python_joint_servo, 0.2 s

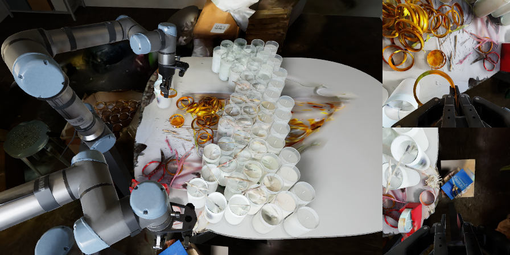R joints -70 -69 -116 -86 90 32, 362 -283 262, 0 0 -100, -21 -98 0, 26. L joints -56 -83 -110 -92 81 55, 398 332 215, -12 -27 -96, -33 -90 30, 7. Camera 428 -445 1040, 7 57 -82, 99 -12 0
right.servo_j([-1.213, -1.196, -2.017, -1.498, 1.572, 0.567])
right.gripper.move(0.026)
left.servo_j([-0.978, -1.453, -1.918, -1.599, 1.414, 0.963])
left.gripper.move(0.007)

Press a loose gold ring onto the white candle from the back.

right.gripper.move(0.027)
left.servo_j([-0.880, -1.392, -1.921, -1.604, 1.409, 0.907])
left.gripper.move(0.000)
